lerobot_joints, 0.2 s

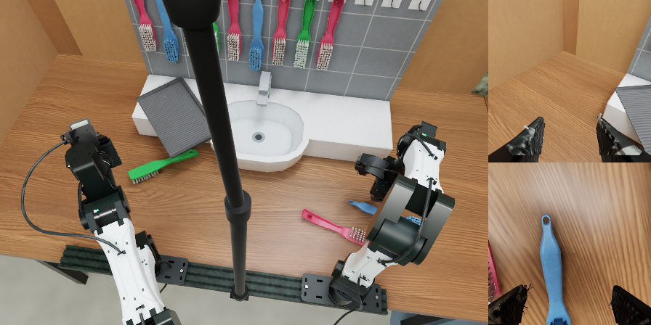R joints -22 92 65 -59 -8 -92, 275 -340 101, 11 10 -99, 94 -35 7, 61. L joints 34 28 34 -21 -1 0, 213 395 285, 79 55 -26, 57 -82 0, 45. Camera -210 -34 981, 51 7 -86, 13 -99 0
{"right_j1.pos": -21.5, "right_j2.pos": 92.0, "right_j3.pos": 64.5, "right_j4.pos": -59.1, "right_j5.pos": -7.5, "right_j6.pos": -92.1, "right_grip.pos": 64, "left_j1.pos": 34.1, "left_j2.pos": 28.1, "left_j3.pos": 34.5, "left_j4.pos": -21.3, "left_j5.pos": -0.9, "left_j6.pos": -0.4, "left_grip.pos": 47}

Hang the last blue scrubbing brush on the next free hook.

{"right_j1.pos": -21.9, "right_j2.pos": 92.2, "right_j3.pos": 61.7, "right_j4.pos": -58.7, "right_j5.pos": -5.6, "right_j6.pos": -94.4, "right_grip.pos": 64, "left_j1.pos": 34.1, "left_j2.pos": 28.1, "left_j3.pos": 34.5, "left_j4.pos": -21.3, "left_j5.pos": -0.9, "left_j6.pos": -0.4, "left_grip.pos": 47}
